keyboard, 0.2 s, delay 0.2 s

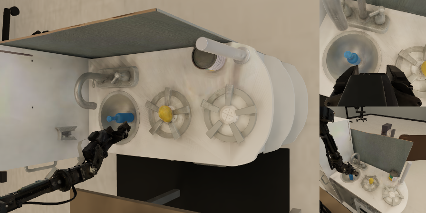R -585 672 -73, -14 83 54, 96 -1 27, 55. Camera 748, -56 83 -1, 83 56 0

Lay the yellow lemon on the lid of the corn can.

> d18 w4 k3 e3 l1
